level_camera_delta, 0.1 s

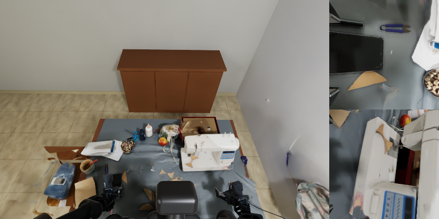R 370 1103 337, -21 57 79, 97 0 26, 107. L -320 1214 355, -9 82 57, 99 0 17, 92. Camera 1269, 1 76 65, 100 -1 0

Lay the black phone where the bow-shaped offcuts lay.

L495516521499500501496
